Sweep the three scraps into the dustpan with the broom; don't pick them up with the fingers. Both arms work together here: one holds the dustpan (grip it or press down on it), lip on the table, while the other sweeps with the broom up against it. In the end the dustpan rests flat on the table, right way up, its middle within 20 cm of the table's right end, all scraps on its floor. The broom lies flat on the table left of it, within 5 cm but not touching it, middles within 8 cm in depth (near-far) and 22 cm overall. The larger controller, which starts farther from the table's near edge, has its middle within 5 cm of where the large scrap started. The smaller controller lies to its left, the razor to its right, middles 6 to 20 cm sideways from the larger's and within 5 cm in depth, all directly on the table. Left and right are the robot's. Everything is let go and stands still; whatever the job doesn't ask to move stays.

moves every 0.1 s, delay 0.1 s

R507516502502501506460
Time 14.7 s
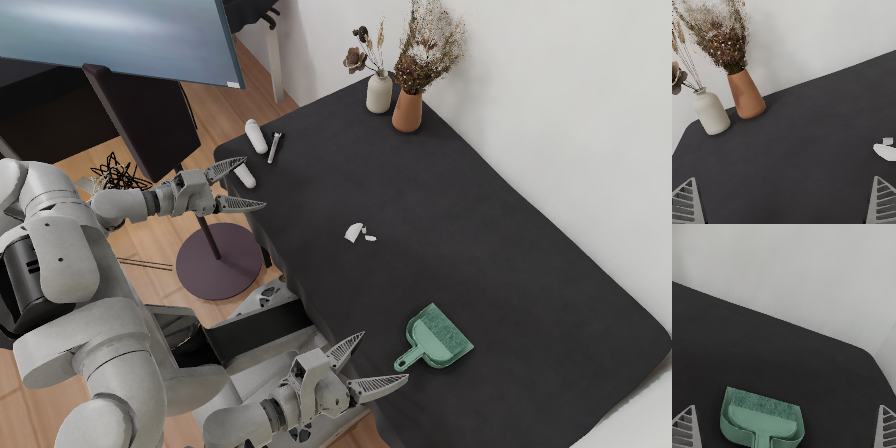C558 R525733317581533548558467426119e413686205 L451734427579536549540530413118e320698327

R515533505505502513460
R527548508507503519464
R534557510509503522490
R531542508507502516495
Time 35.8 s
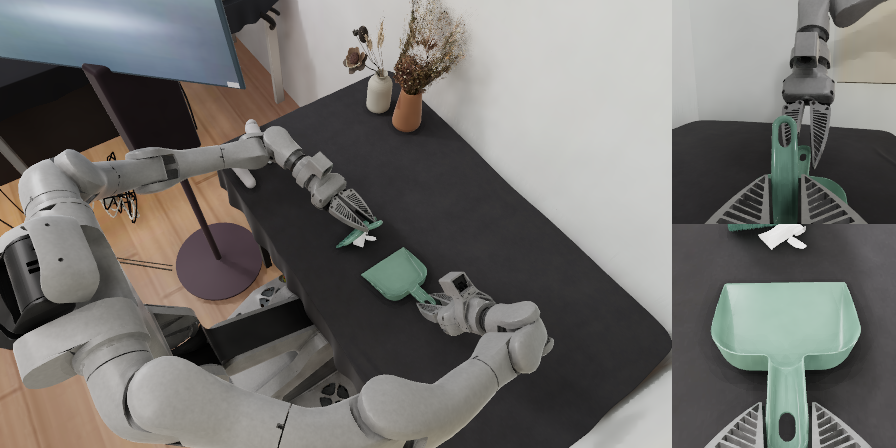C558 R555769360467581548583500556030e514681273 L523749401571512431430500428019e388710431

L505500500501500500490
L505500499
L505501497
L505503496500501500490
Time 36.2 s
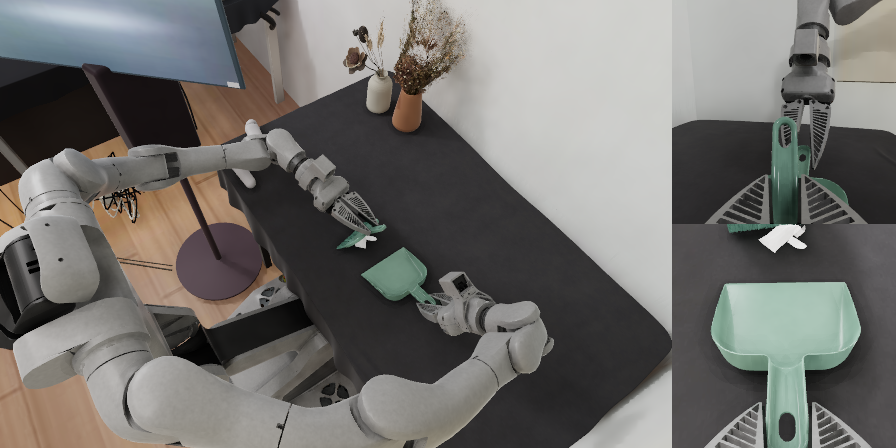C558 R555769360467581548583500556030e514681273 L525750400571512431430500429019e390708431

L505505495e511496501
L505504495e510495502
L503501501
L502500503
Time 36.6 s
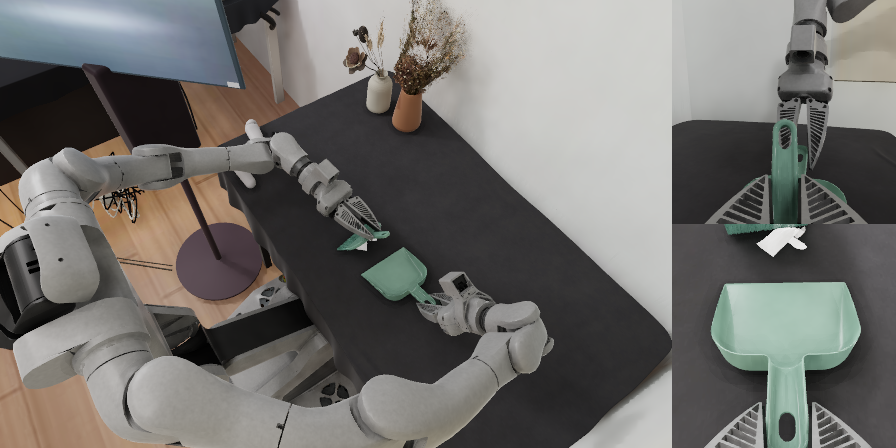C558 R555769360467581548583500556030e514681273 L526751398570512430429499429019e393707431

L501502502
L500503501
L500503499
L500502499
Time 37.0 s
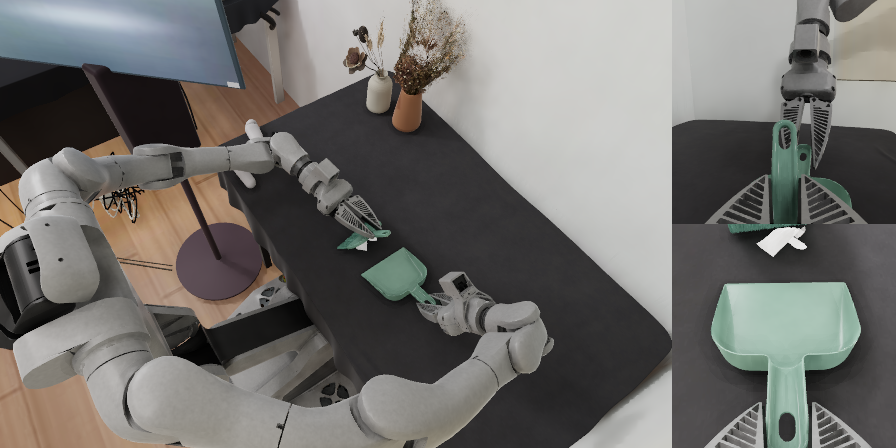C558 R555769360467581548583500556030e514681273 L526751399571512430430500429019e393707431

L500502499
L499502499
L499502499
L499502499
L499502499
L500502500
L500502500
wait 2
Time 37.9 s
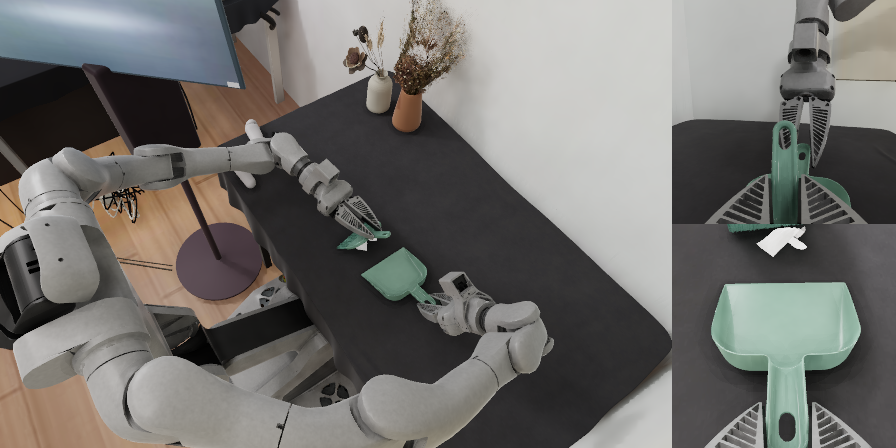C558 R555769360467581548583500556030e514680273 L526752398570512430429500429019e394707431

hold
R498501503499500499490
R496502506498499498490
R492502510497497498490
R491503514496495498490
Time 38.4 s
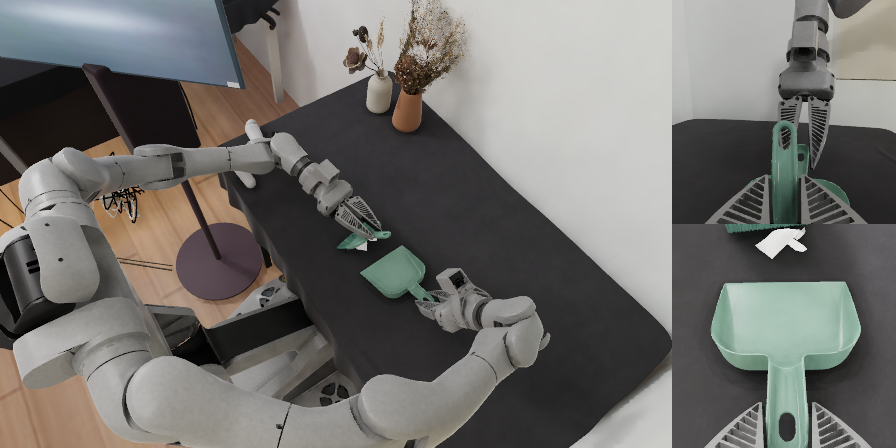C558 R554769362468582547582499557030e515680273 L526752398570512430429500429019e394707431

R488503520496494498490
R488502522496494498490
R488502522497494497490
R489502522497493497490
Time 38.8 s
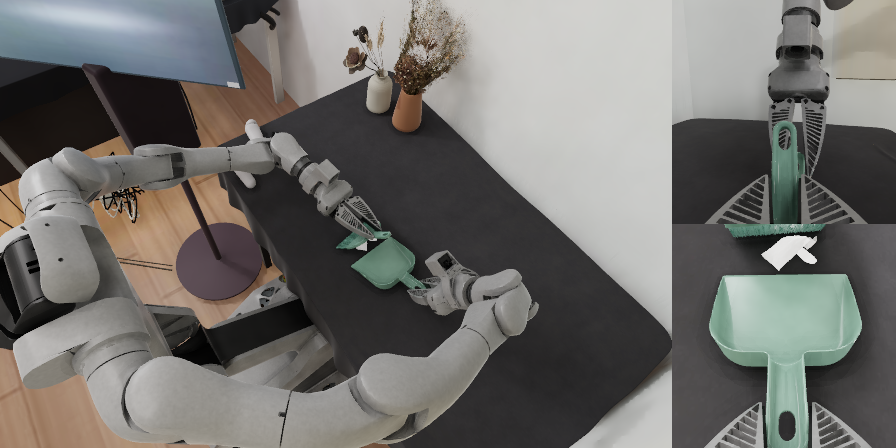C558 R550769370467585541578500563030e515679281 L526752398570512430429500429019e394707431

R489501522496493497490
R488501523496493498490 L500500500
R487501520497495498490
R487502517498497498490e500491511 L500500500
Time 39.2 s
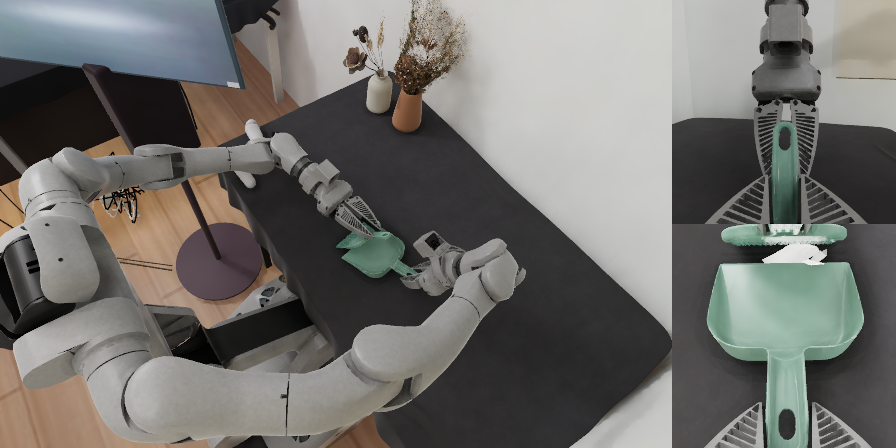C558 R546769379467588535572500569030e515678290 L526752399570512430429500429019e394707431

R488502513e502488504 L500501500
R489498513499499498490
R488498513 L500501499
R487499511498500499490
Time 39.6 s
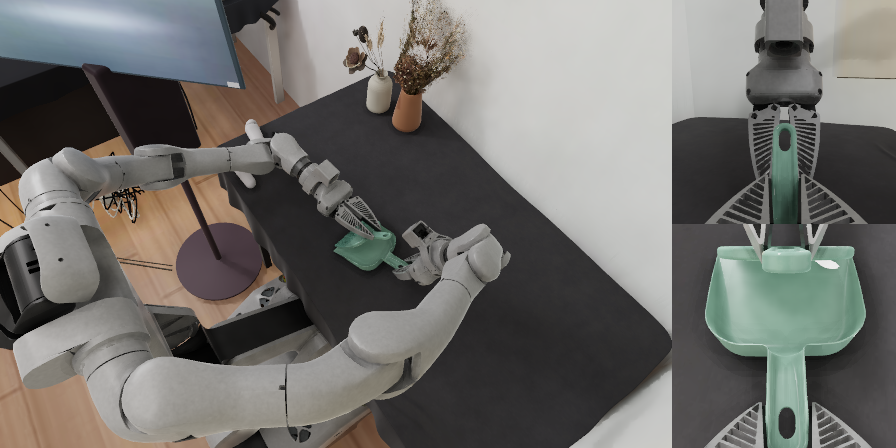C558 R541770384468589532571499571030e515675293 L526753399571512430430500429019e394708431

R490501508
R492501506 L500500499
R496501503 L500501499
R497501501
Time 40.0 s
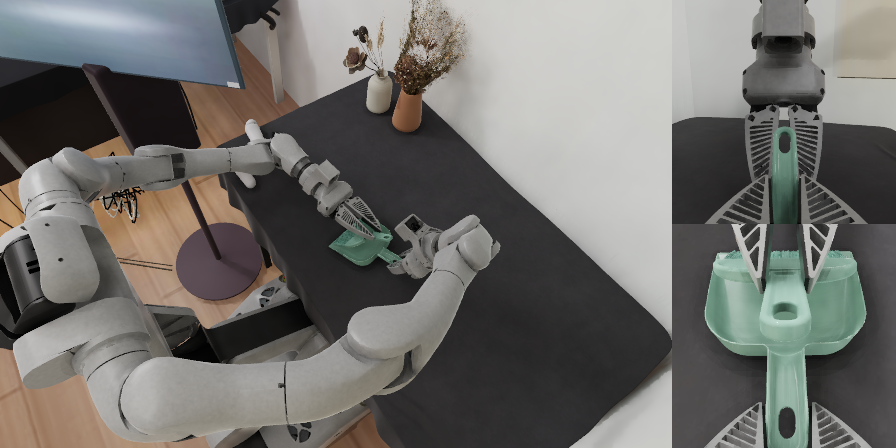C558 R538770387469590531571500571030e515673294 L527753399571512430430500429019e394708431

R498501500
L499501499
L499501500
L500502500
L500502500
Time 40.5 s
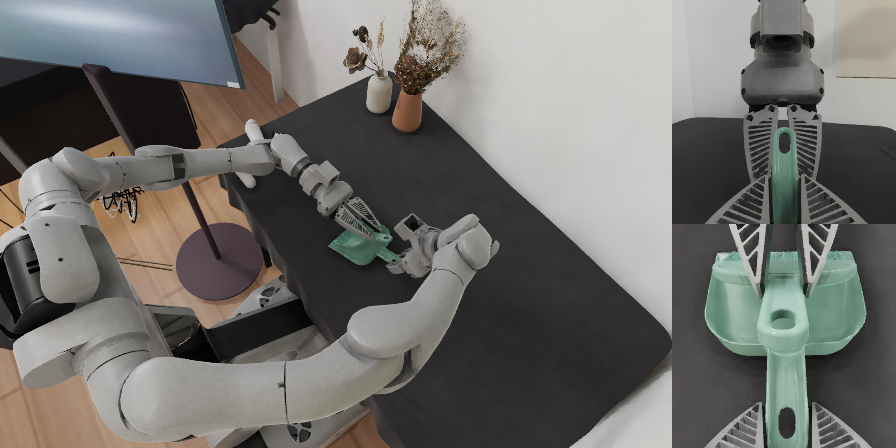C558 R538770387469590531571500571030e515673294 L526753399570512430430500429019e395708431

hold
hold
L500501500
L503501497
L506501495
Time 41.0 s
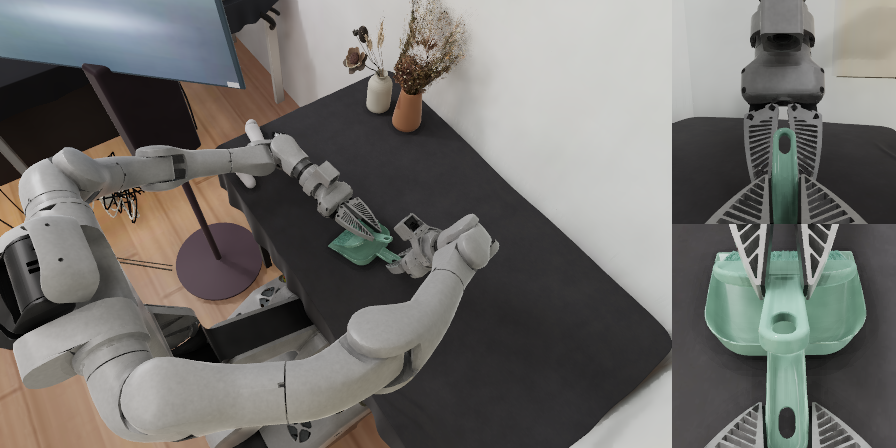C558 R538770387469590531571500571030e515673294 L527754398570512430429500429019e395708431

L510500492
L512499490
R501499497 L512496491
R503499494500501500490e502494494 L511492492500498500490e499497503
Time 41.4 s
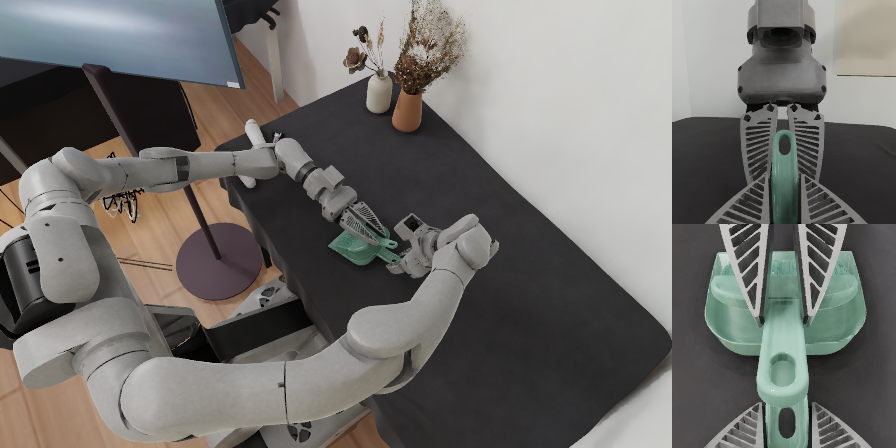C558 R538770387469590531571500571030e515673293 L530754395570512430429500429019e395708431

R509498486501503501490e504493485 L505478498501492501490
R515494481502504501490 L498465505502488502490
R516494473505507503490 L490471505502489504490
R514494468507509505490 L489481503502492504490
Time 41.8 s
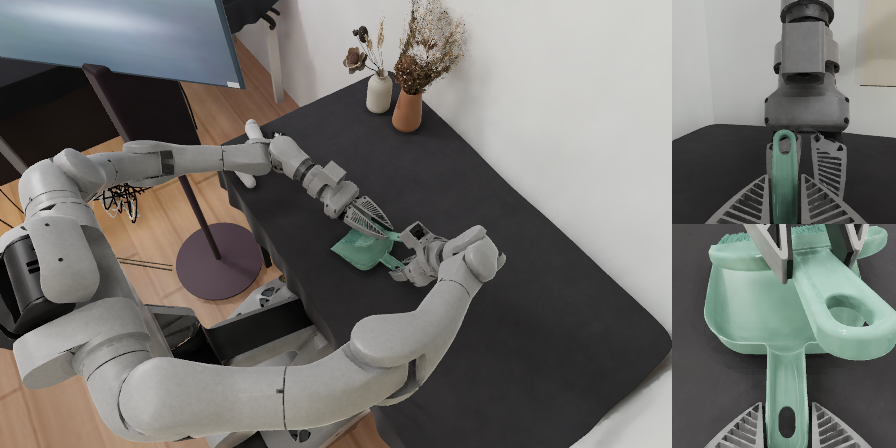C558 R540770381468589534574501568030e516672287 L533744395578514439438501422019e387706433

R510496460509513507490 L493492501501496503490
R505497457511516508490 L496499500
R502498452513518508490
R501497451515519508490 L500499502
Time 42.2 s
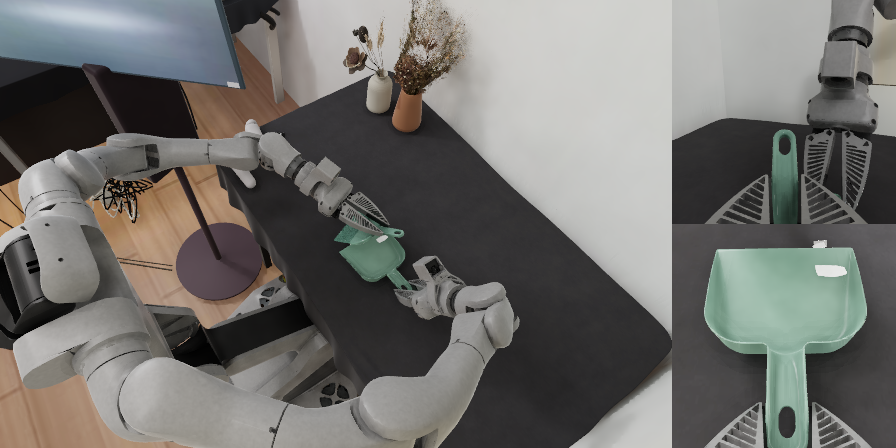C558 R542769367467580551584501554030e514673265 L530741395580518443442500419019e379703436

R498499450516519508490 L500498502
R498500450516519507490 L500499502
R499501460512515505490
R499501471508511503490e474508469
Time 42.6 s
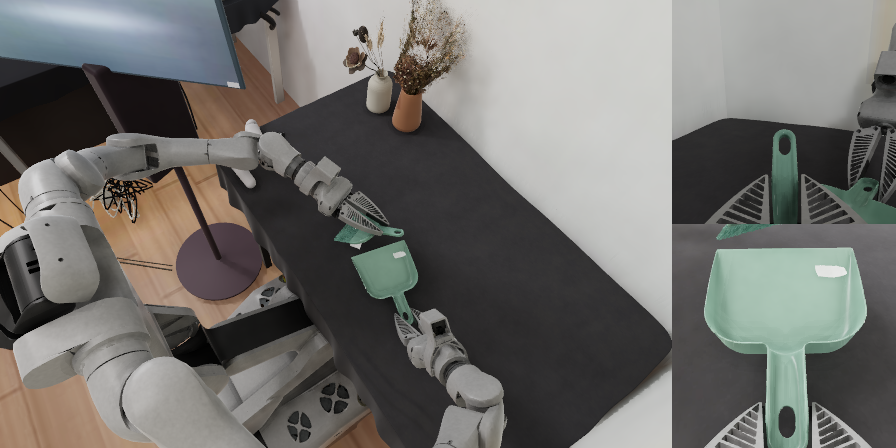C558 R541768349475564573595501532030e503676240 L530740395580518443442500419019e379703436

R500500487504505501490
R499502493
hold
R502498499
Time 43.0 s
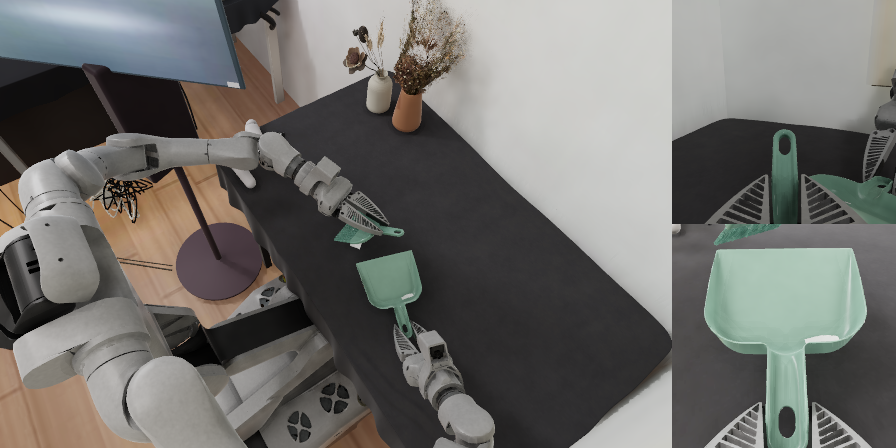C558 R541768344479560578597501525030e498678234 L530740395580518443442500418019e379703436

R502498500
R502498500
hold
hold
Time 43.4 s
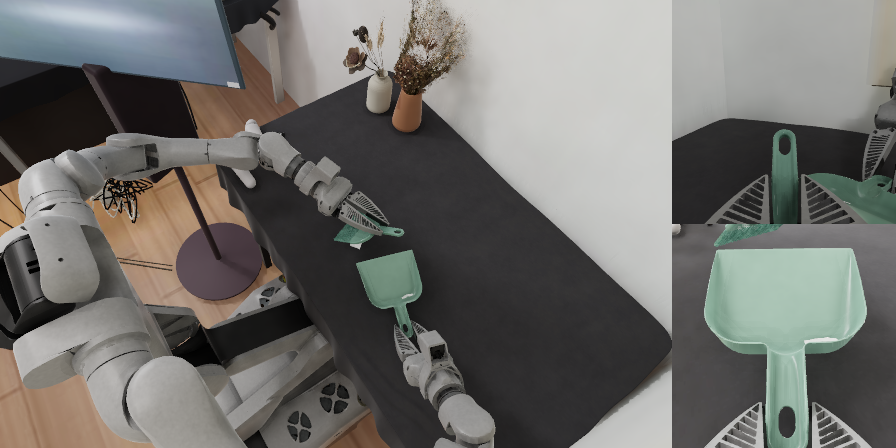C558 R541768344479559578597501525030e497677233 L530740395580518443442500418019e379703436

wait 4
R495502501495500498490 L501500499
R489505501490500497490
R483504504484500495490 L505499493500493500490
R480505504480501494490 L510499488501487500490
R482503505479500493490 L511501476501481502490
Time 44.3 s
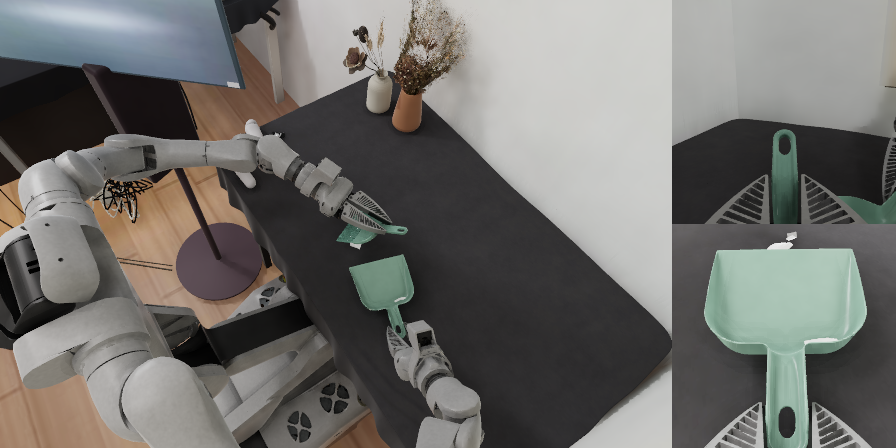C558 R536771344483573567597501525030e497674232 L533740395584518449449500414019e377704435

R484504504479500493490 L514501473501477502490
R491502504484499495490 L515500467500476502490
R496499504489499497490 L516499465499476502490
R500499503495500498490 L518495466499476502490
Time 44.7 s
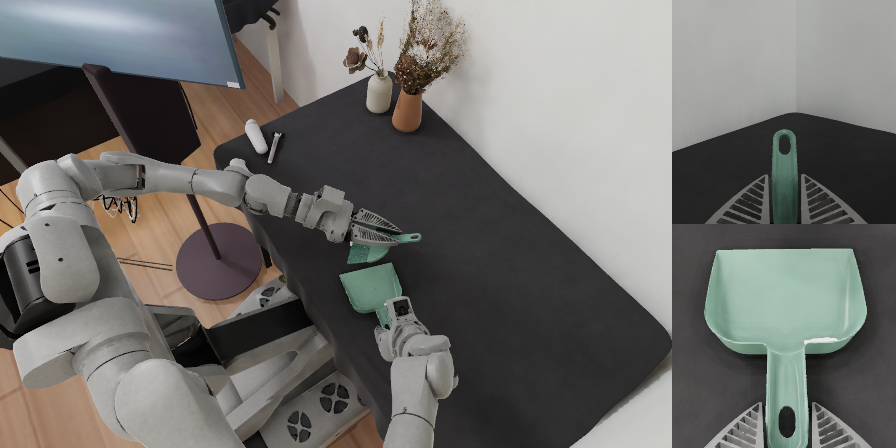C558 R531773345489588546597500524030e501670236 L539741388596521481481501402019e375713427

R499498503 L520493467499476501490e539549439
L530494474499480500490e548538439
L539498479498484500490
L556501495499491500490
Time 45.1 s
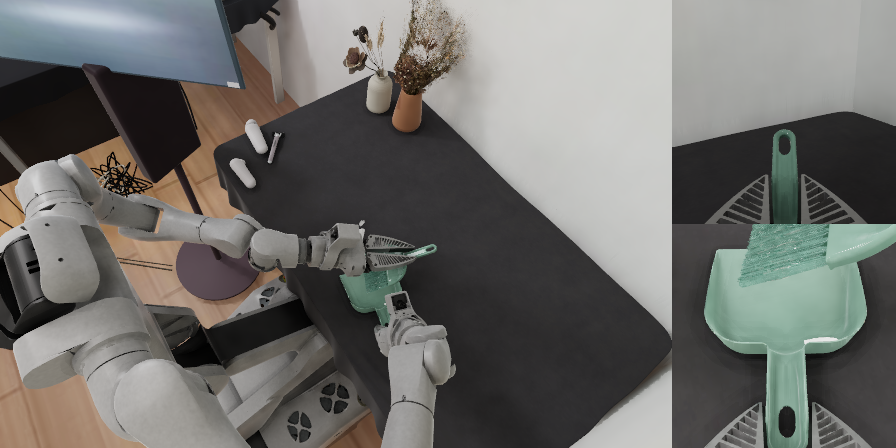C558 R531773346490589544597499524030e503669239 L548742378596524512512501401018e390728408

L567503502499497499490
Re502493502 L556499507
Re502492502 L540497504e532490489
R503497502 L521495501e516496492
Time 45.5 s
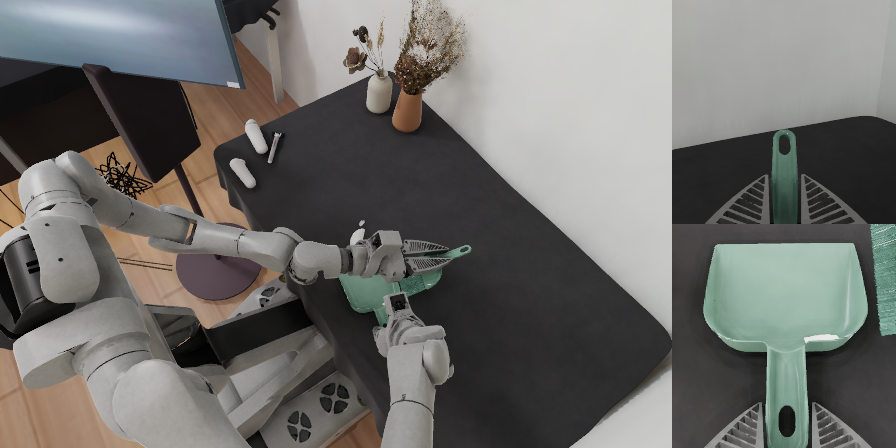C558 R530773345490589543597499524030e503668239 L569745380595525517518500402018e408727400

L508495498
R499502498 L503495498
R500502499 L502495499
L502495499
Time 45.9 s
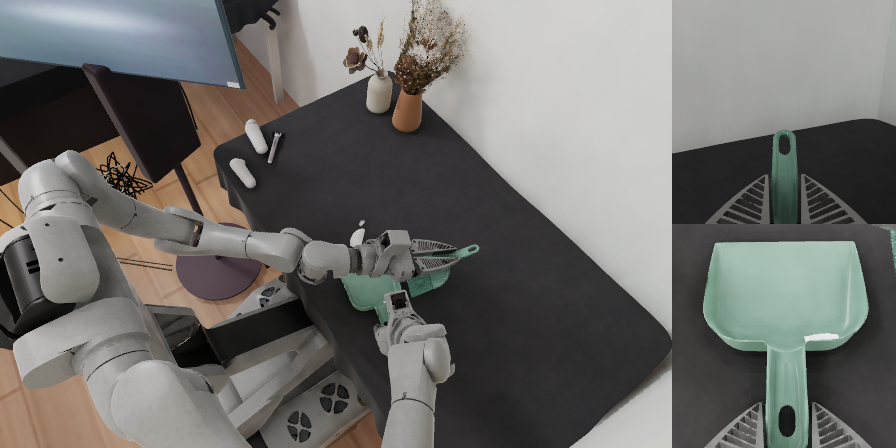C558 R531773346490589544597499524030e504667239 L572745380595525517518500402018e411726398

L501496499
L501497499
hold
hold
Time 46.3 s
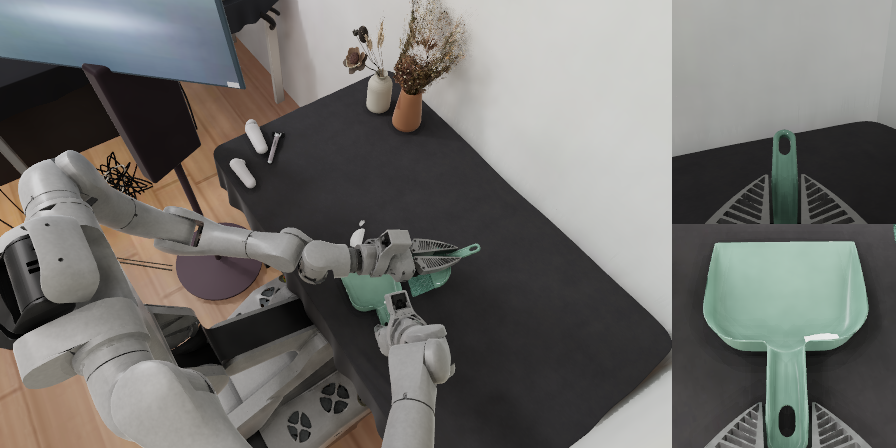C558 R531773346490589544597499524030e504667239 L573744380596524517518500402018e412726398

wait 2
R500500499500500500517
R500500499500500500517
R500500500500500500516
hold
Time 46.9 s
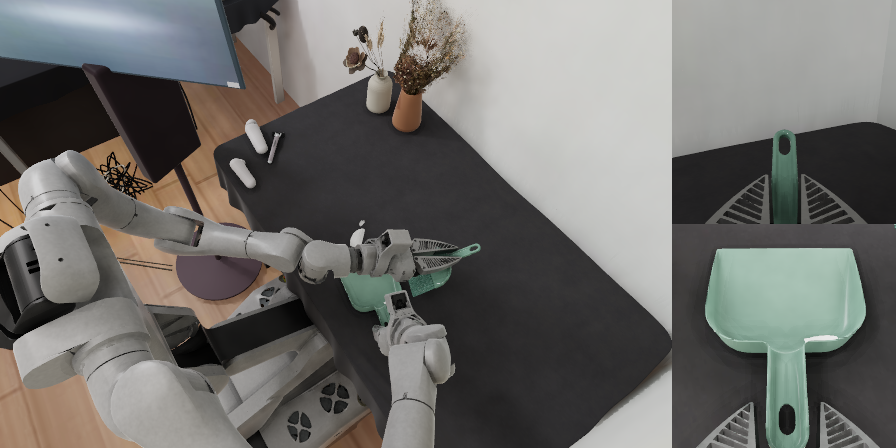C558 R531773346490589544597499524043e504667239 L573744380596524517518500402018e412726398

hold
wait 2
R500500500501500501500
R499499501503499501500
R499499501509499502500
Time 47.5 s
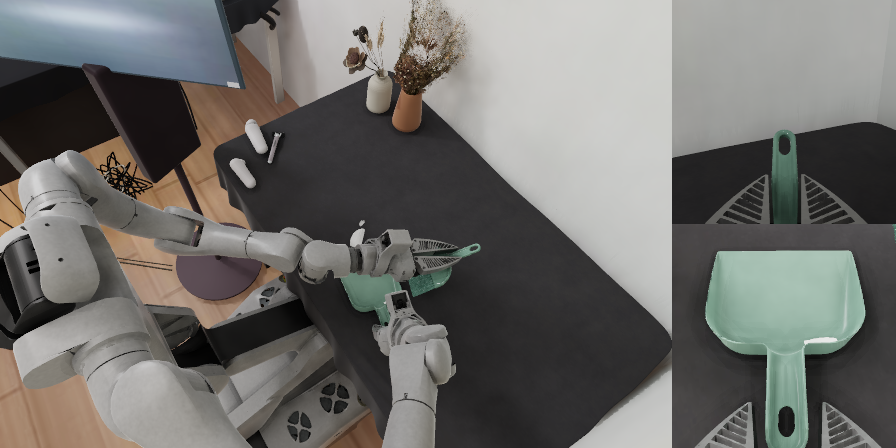C558 R531772346489588546597499525044e502668237 L573744380596524517518500402018e412726398

R498500501514499504500
R498500501519500506500
R498500501521500507500
R498502499516500506500
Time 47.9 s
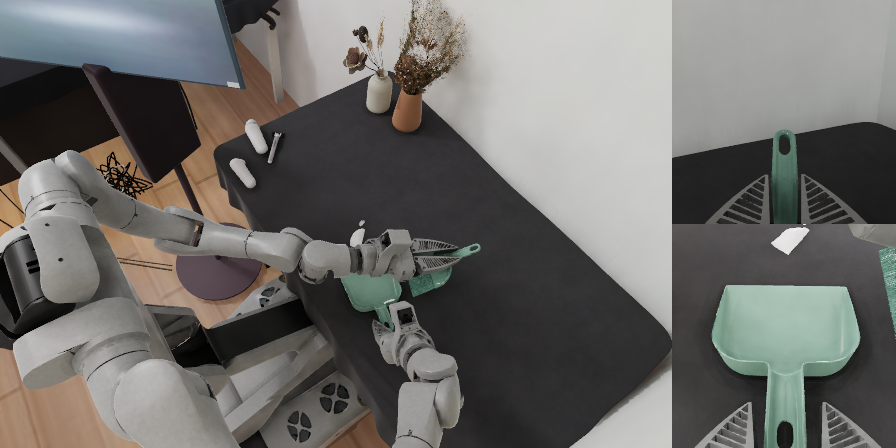C558 R530770349483573566597499526044e497672232 L573744380596524517518500402018e412726398

R497503498511500504500
R497503499506500502500
R497503498
R498502499
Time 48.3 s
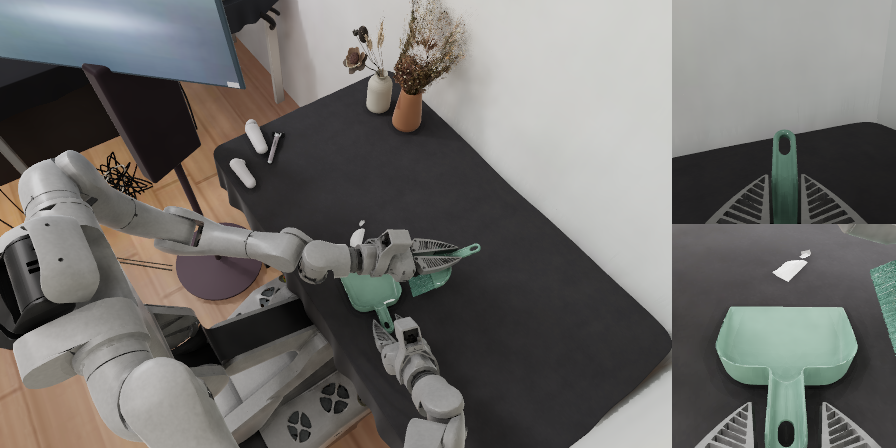C558 R530771348481566573597499526044e495674231 L573744380596524517518500402018e412726398

R498501500
hold
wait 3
R499500500500500500460 L499508500
R500500500500500500460 L498515500
